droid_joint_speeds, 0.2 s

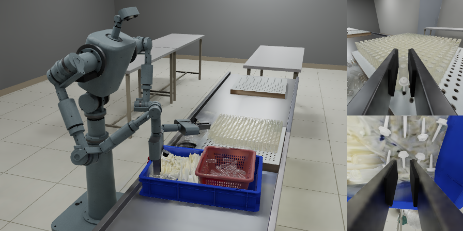R joints 147 -71 -104 -100 30 127 7, 402 -323 85, 1 0 -100, 23 -97 0, 17. L joints -116 -106 155 -67 84 108 -99, 499 192 125, 72 68 -11, 69 -73 -1, 14. Camera 973 -1678 889, -32 88 -34, 94 34 0

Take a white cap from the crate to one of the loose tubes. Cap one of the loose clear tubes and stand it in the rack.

[0.00, 0.00, 0.00, 0.00, 0.00, 0.00, 0.00, 0.80, 0.01, -0.01, -0.02, 0.11, 0.00, -0.03, -0.10, 1.00]
